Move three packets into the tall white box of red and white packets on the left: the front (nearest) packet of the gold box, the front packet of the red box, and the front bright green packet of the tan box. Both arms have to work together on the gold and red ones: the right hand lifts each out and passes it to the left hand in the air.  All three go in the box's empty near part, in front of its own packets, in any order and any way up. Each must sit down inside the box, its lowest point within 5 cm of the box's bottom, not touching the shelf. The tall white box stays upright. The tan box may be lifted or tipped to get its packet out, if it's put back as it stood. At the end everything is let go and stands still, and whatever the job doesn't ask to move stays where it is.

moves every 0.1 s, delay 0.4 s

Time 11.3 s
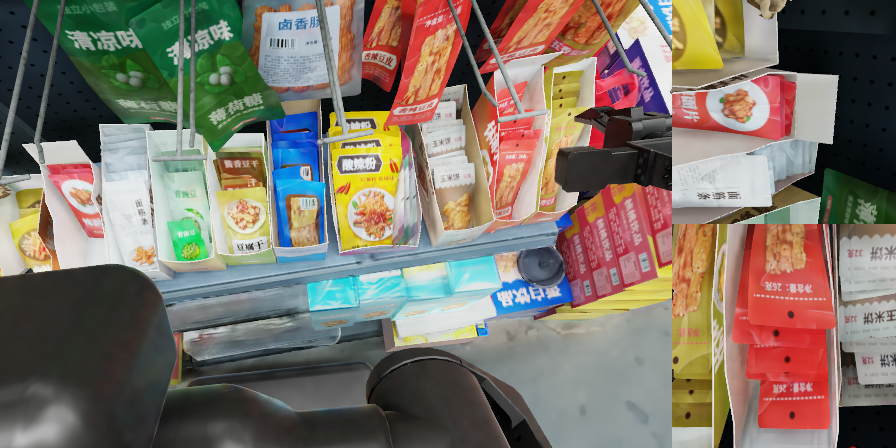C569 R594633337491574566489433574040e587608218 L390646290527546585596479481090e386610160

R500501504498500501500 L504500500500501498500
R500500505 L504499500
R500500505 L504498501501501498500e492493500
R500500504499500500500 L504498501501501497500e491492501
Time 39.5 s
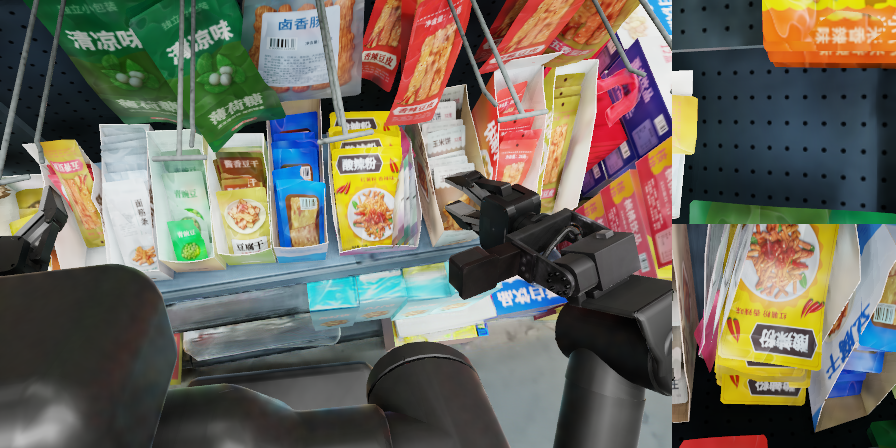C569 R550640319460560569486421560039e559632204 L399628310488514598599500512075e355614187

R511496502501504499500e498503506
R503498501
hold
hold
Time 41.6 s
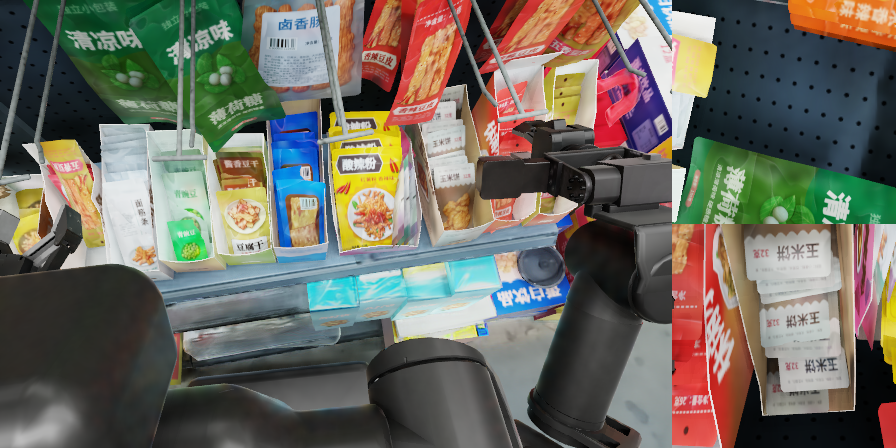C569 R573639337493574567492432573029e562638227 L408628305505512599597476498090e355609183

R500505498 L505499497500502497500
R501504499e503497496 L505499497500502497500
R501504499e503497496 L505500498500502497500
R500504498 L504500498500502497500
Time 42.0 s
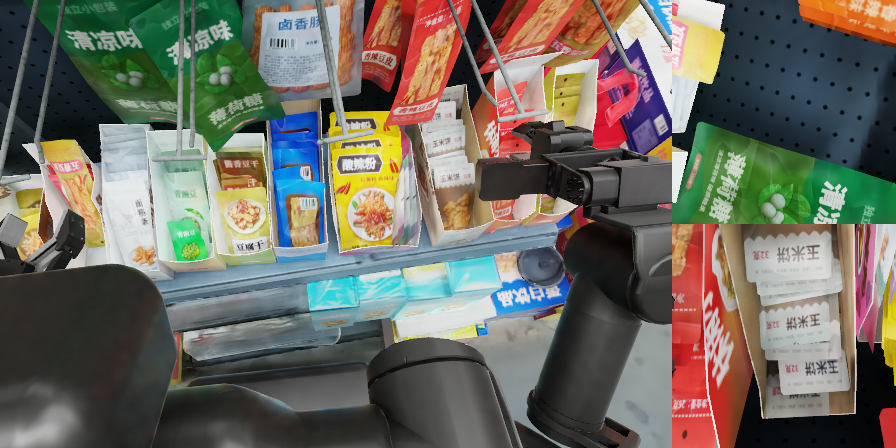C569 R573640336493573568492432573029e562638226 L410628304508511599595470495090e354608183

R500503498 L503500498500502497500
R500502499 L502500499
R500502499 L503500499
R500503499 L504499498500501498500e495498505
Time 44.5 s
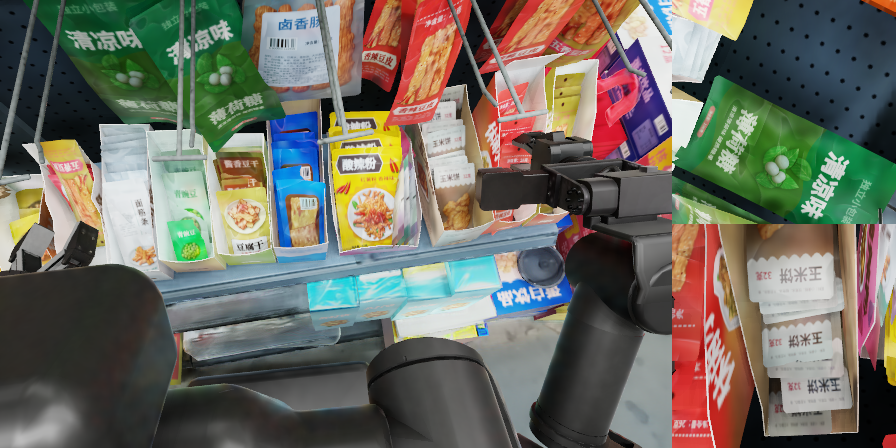C569 R574641333494575566492434575030e562638223 L418628300521508597587452485090e354608184

R500497486e509490485 L512499496498503491500
R501497486497500499500 L512499496497503491500e500505504
R501498486496500500500 L513499496497503491500e500505504
R500498487497500500500 L514499496497503491500
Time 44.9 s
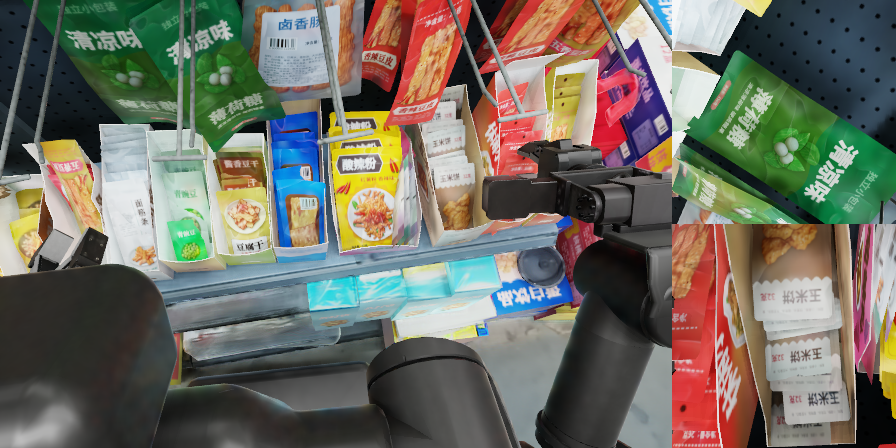C569 R574640327493578562492437577030e563636220 L424628298528508596578440482090e355609184

R501498487497500500500e507488485 L513499496497503491500
R500499486497500500500e509486483 L513499496497503491500
R501499485497499499500 L513499497496502492500
R500500486497499500500 L513499497496502492500
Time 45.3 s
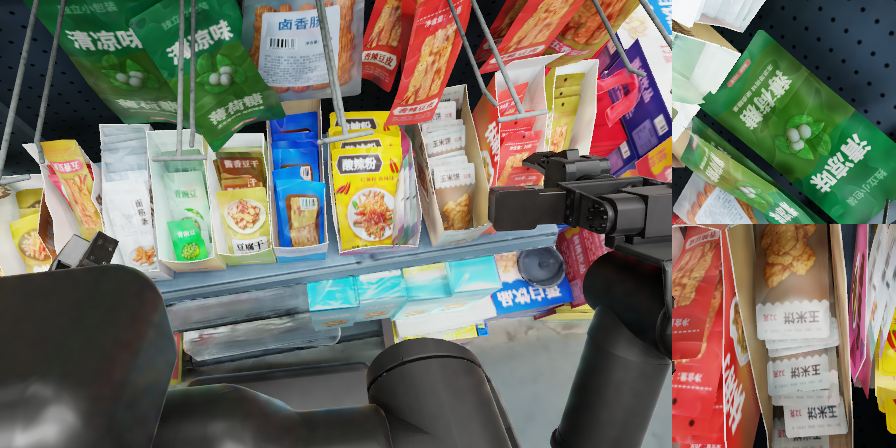C569 R575639322494580560492440580030e565634215 L428628297533507594570431481090e355611184

R500500486497500500500 L513499497496503491500
R499500486497500500500e505487484 L514499496496503491500
R499500486497500500500e507483482 L514498497496503492500
R500497491497500499500 L514498497496503491500e503507504
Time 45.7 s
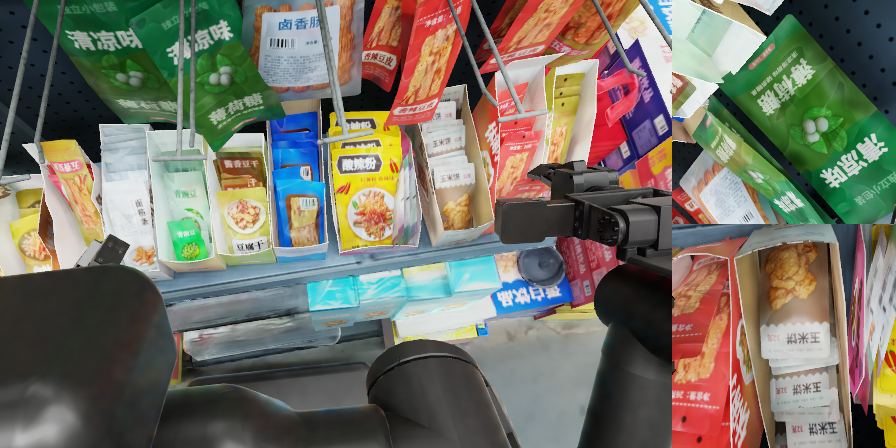C569 R576638316494582556491443582030e567629209 L434628295538508592559421482090e357613184

R499494497497500500500 L513498497497502491500
R498493501 L513499496496503492500
R498493503499499500500e514484497 L513500497496503492500
R497494503e514482495 L508498498498501495500
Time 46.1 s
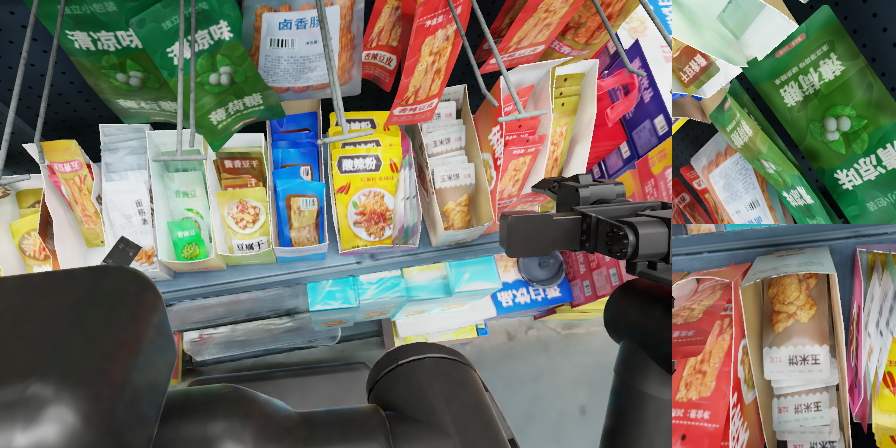C569 R577638311495585553492447584030e569625205 L440628294543508590547413485090e359616184

R497497505499499499500 L507499498498501495500
R497497509 L509500498497502494500
R497497509500498500500 L509500498498502495500
R497500505498499500500e512487502 L508499498498502495500
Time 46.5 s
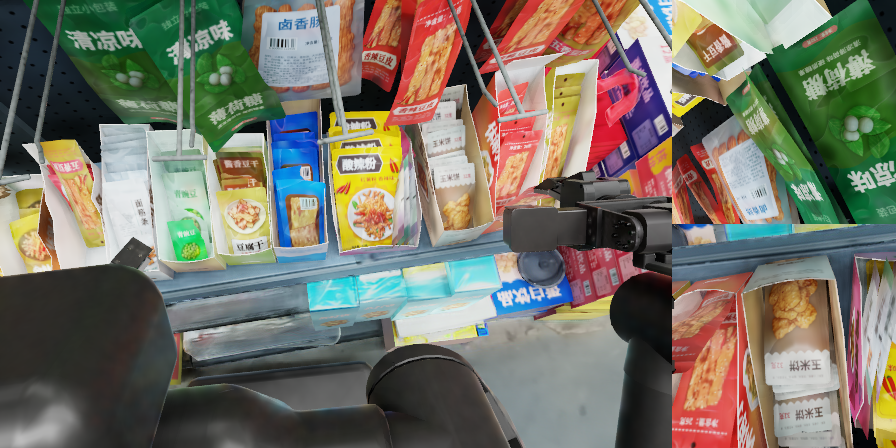C569 R577637311495587550493450586029e572622205 L444628293547507588538409487090e360618184

R497502503497499500500e512485500 L508500498498501495500
R497504500497499499500 L507499499498501496500
R497504501498499500500 L506500499498501496500e500504505
R497502502497499500500 L506499499499501496500e499503505
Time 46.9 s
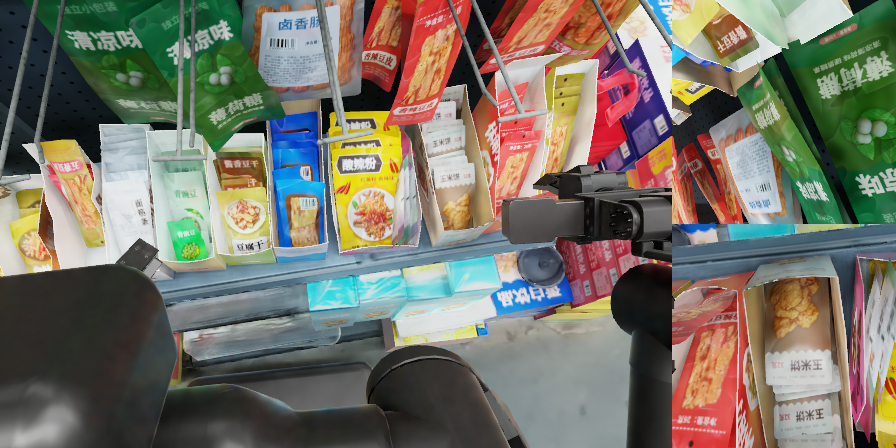C569 R577637313495588547492453588029e576619206 L448629292550506587530405489090e362620184

R498501502496499499500e511486504 L506500498498502497500
R498500502497499499500e512484503 L505500499498501497500
R499501501497499499500 L505499499499501497500
R499500502498499500500 L505499499499501497500
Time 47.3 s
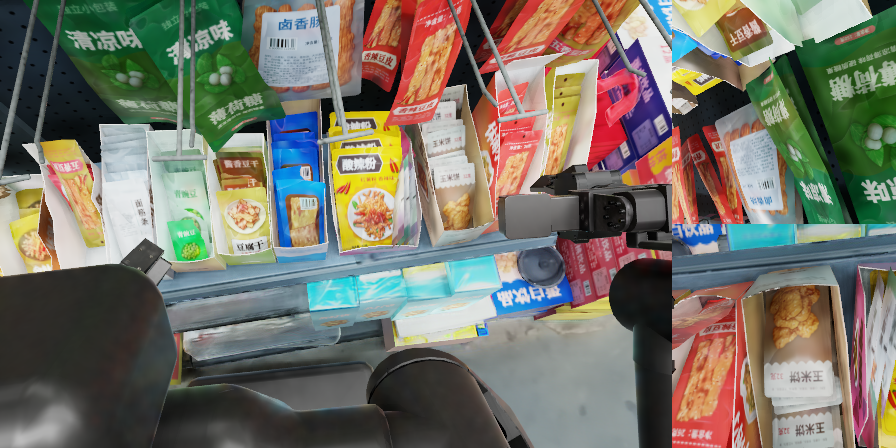C569 R577639312496590543492457590029e579615207 L450628292551505586525404491090e363621184

R499500502498499500500 L505499499499501498500
R498499502e507489502 L503499499
R498499502498500500500e509486503 L503500499499501498500
R499499502496500499500 L504500499499501497500
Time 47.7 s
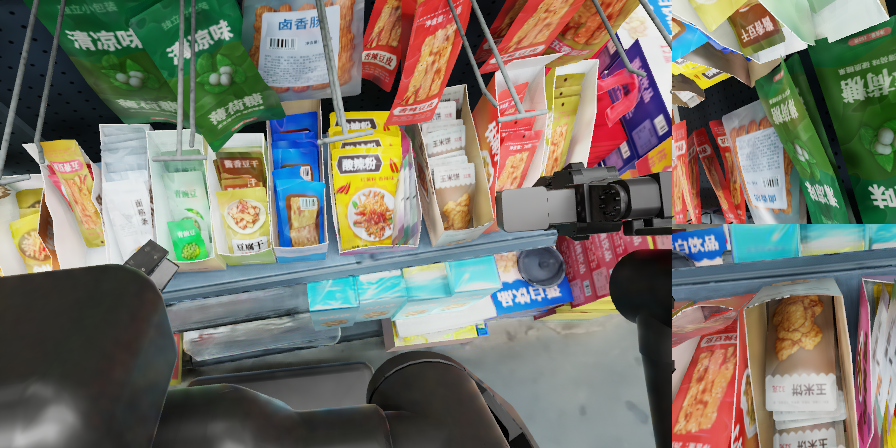C569 R577640312498593537491463592029e582610208 L452628291553505585521402492090e363622185

R499498503496499499500 L505500499499501497500
R499499503496499499500 L505500499498501497500
R500500502496499499500 L504499499499501497500
R499500502496499499500e510483507 L504499499499501497500
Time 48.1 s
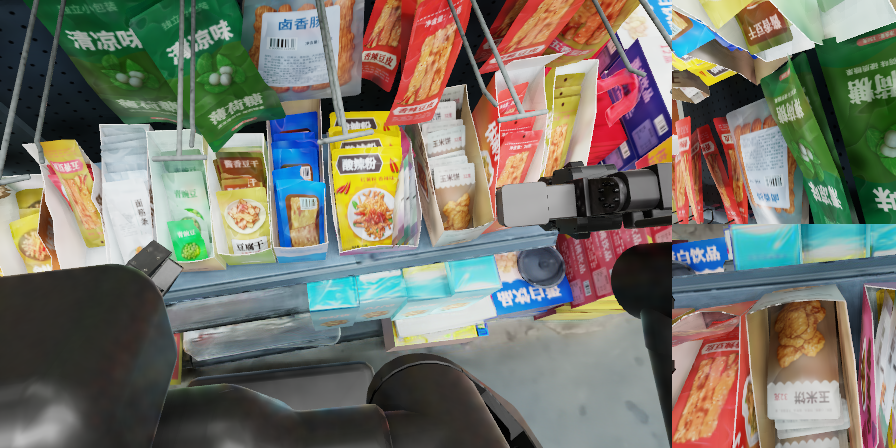C569 R578641312499595533491467594029e585607210 L454628291554504584518402493090e364622185

R499499502497499500500e510481506 L504500499
R499498502 L503499500
R499498503
R497497503
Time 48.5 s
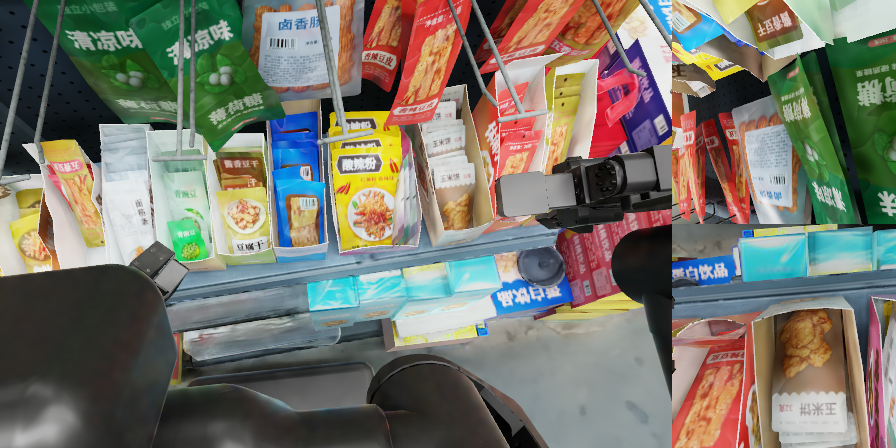C569 R579642312501597526490474596029e588603213 L455628290555503583514401494090e364623185

R497497503
R497497503
R497497503
R498498502
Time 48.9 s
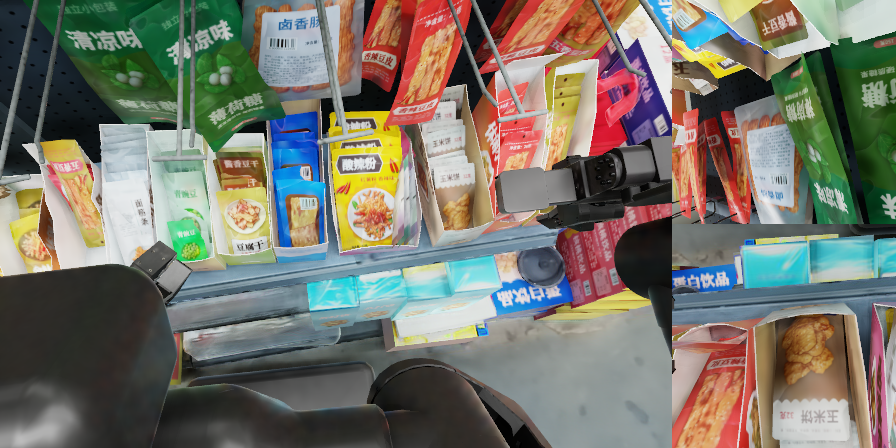C569 R579642312501597524490476597029e589600214 L456628290555503583513401495090e365624185

R498499501
R499499501
hold
hold
hold
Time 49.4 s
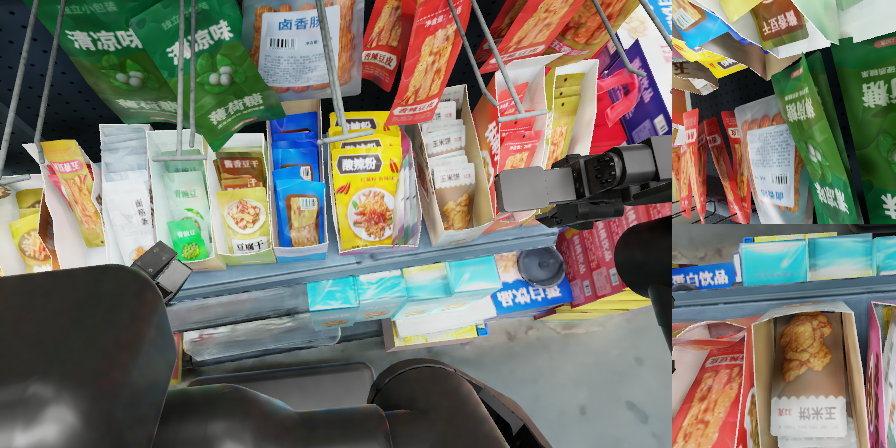C569 R579642312501597524489476596029e589600214 L456628290555503583513401495090e365624185

R500500500500500499470
R500500500500500500470
R500500500500500500482
R500501499500500500494
R500501499500500500494
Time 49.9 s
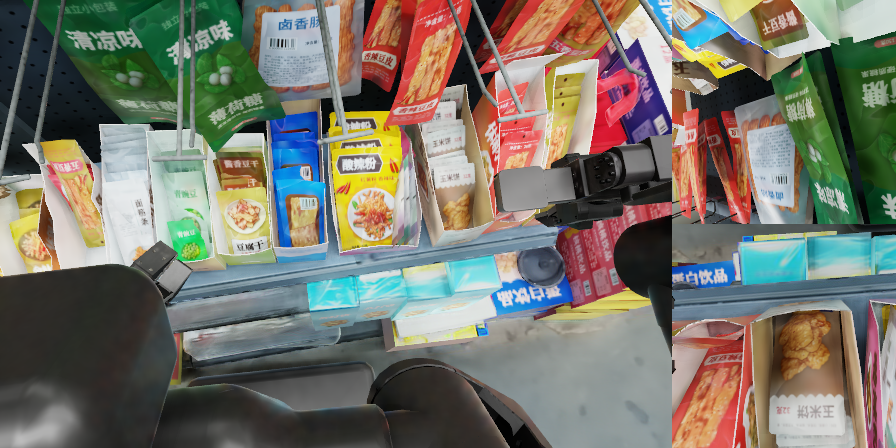C569 R579641312501597525489475596017e589600214 L456628290555503583513401495090e365624185

R500500499500500500494
hold
hold
hold
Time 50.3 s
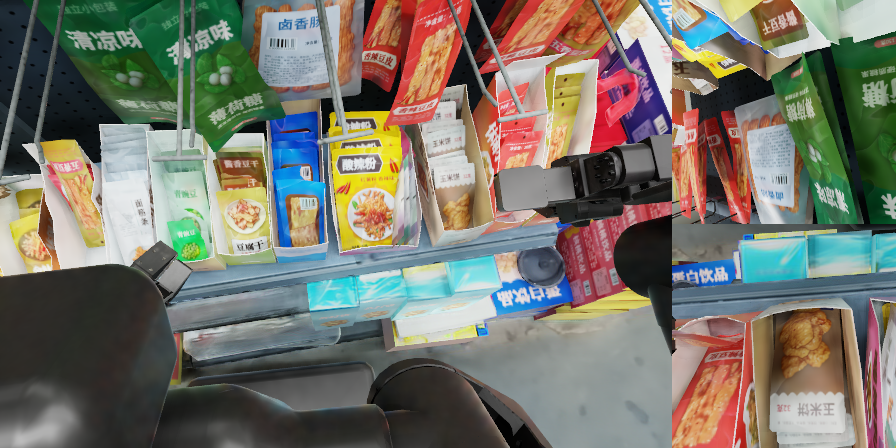C569 R578641312501597525489475596006e589600213 L456628290555503583513401495090e365624185

hold
R502496497503500501494 L504500499498501497500
R503491494507500502494 L509500497497502494500
R504488493509501502494 L510500497497502493500
R504488493509500502494 L510501497497502493500
R502491495506500502494e492501485 L507500498498502495500
R502490495507501502494e491501485 L504501499
R501489493509500501494 L503500500499500499500
R501488492510500501494 L503500499499500498500
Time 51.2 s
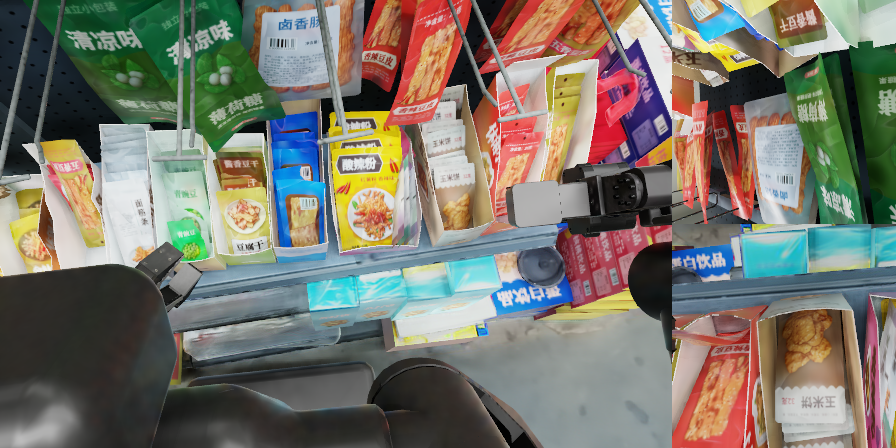C569 R580637309498594535489465593006e585603206 L460628289558501582504400498090e367625185

R501488493509500501494 L502500499
R501488493510501501494
R501488492511501501494
R501488491511500501494
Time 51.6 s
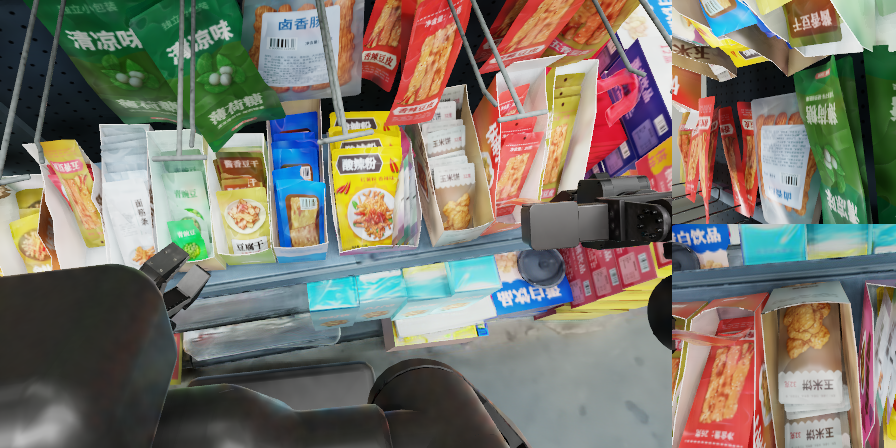C569 R580633307495589546490454588006e580606199 L461628289559500581501400500090e368626185

R501490493510500501494
R501491492510501501494
R501491490512500501494
R501491489513500501494
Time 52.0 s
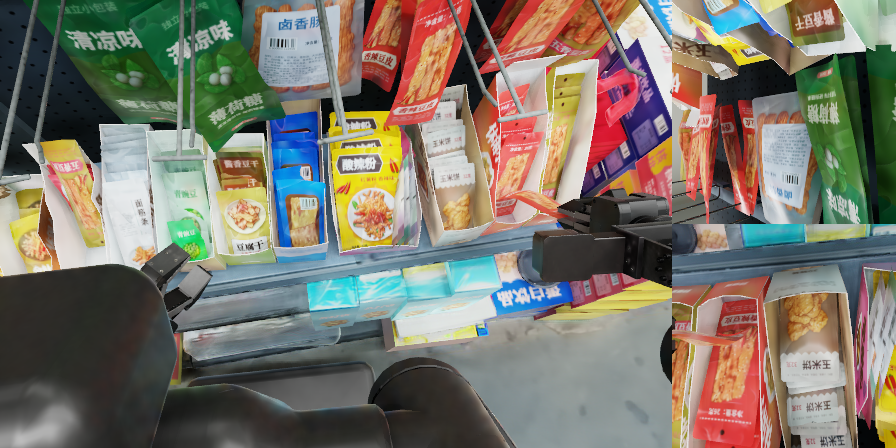C569 R581629303494581558491442581006e572610191 L462628289559500581501400500090e369627185

R503495493508501501494
R502495493508501501494
R501493490512500501494
R502495488512500502494
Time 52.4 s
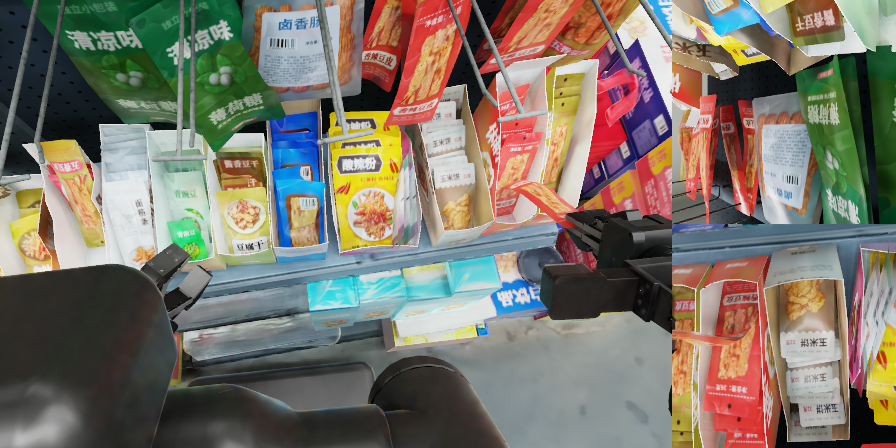C569 R581626299492571570492430570006e563614186 L462628289559500581501400500090e369627185

R502495490511499504494
R500494491511497505494
R501496491509497505494e494496494
R501496492508496506494e500491494
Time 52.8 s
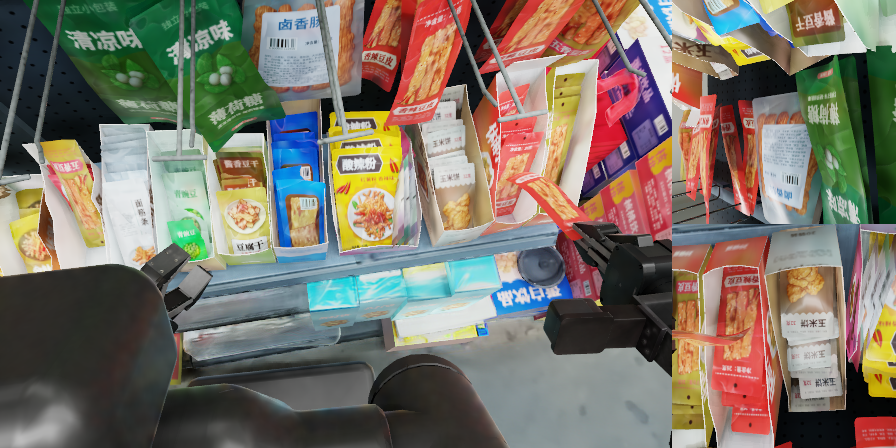C569 R581624295491561579493420560006e555617182 L462628289559500581501400500090e369627185

R499498492506495507494
R499498493506495507494
R499498497504497504494
R500498497503496504494
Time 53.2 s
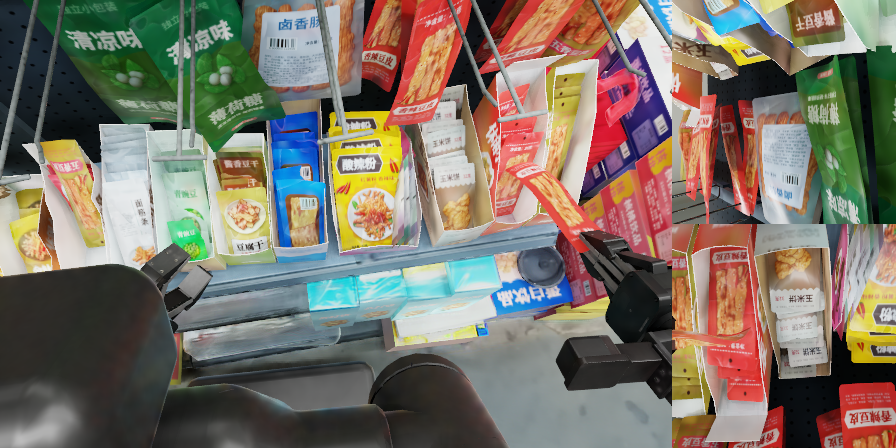C569 R581622291482548586497412548006e551618180 L462628289559500581501400500090e369627185

R497496497504493506494e512489499
R499498496504494506494e513488499
R498500496503495506494
R498499497503495506494
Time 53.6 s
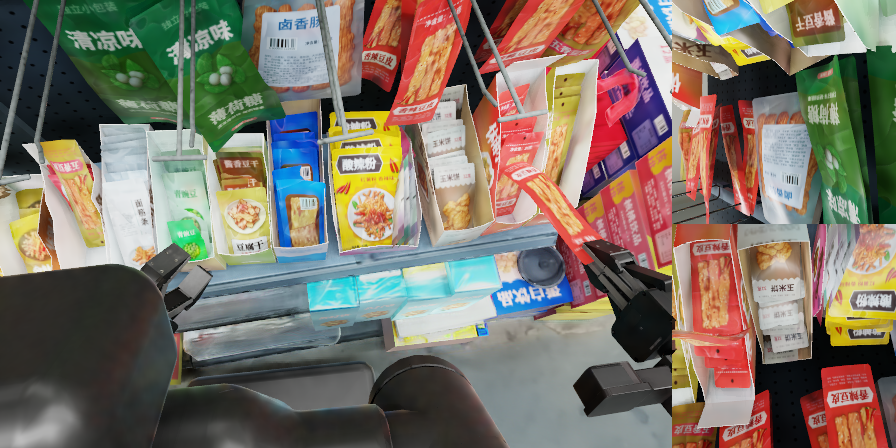C569 R580621289472541587501410543006e553616180 L462628289559500581501400500090e369627185

R498498498503495505494
R499498498503495505494 Le497500504
R499498498503495505494 Le497500504
R499498498502496505494
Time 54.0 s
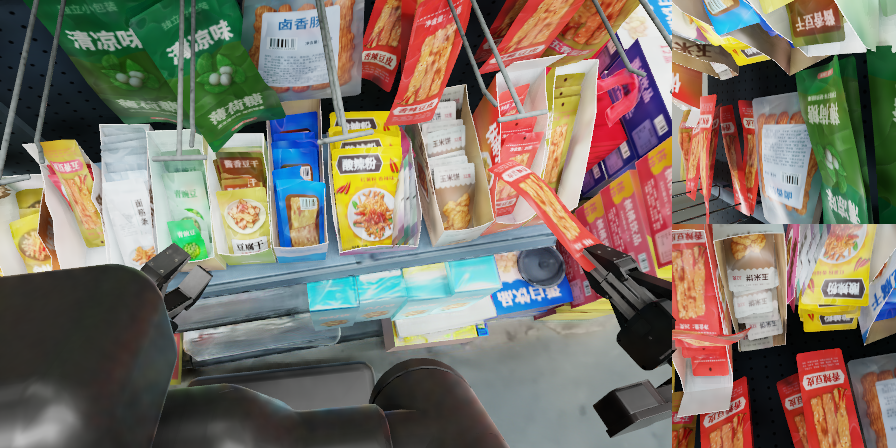C569 R579620287462534586505408538006e557613180 L462628289559500581501400500090e368627185

R499499498502497504494e508492501
R499499498502496504494
R499499497502495504494
R498499498502495504494
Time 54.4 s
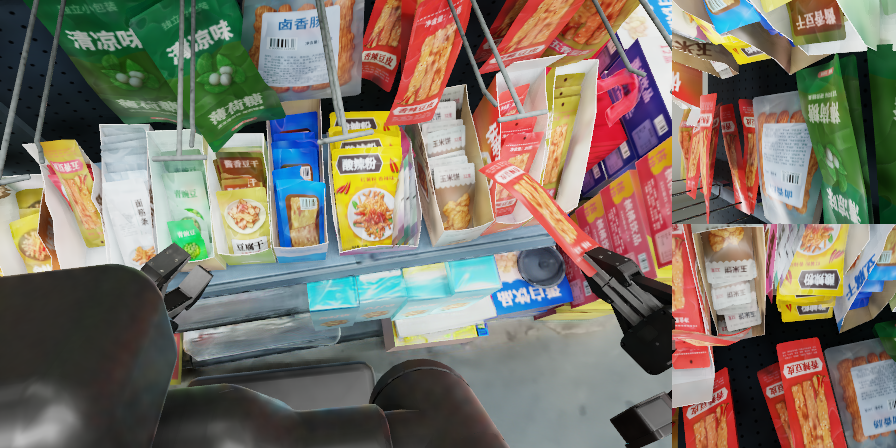C569 R578619286454527585509407535006e560612182 L462628289559500581500400500090e368627186

R498499498502496505494
R498498498503496505494
R499499498502496504494
R500500500501498502494
